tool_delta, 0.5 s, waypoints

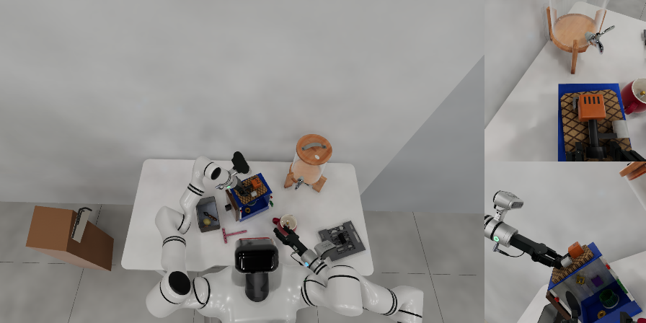R 164 1198 359, -59 26 76, 71 62 34, 57. L 7 1165 532, 37 91 18, 44 0 -90, 41. Camera 1396, 0 87 50, 100 0 0

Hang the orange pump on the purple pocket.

R500500500500500500500 L499499502500499500459
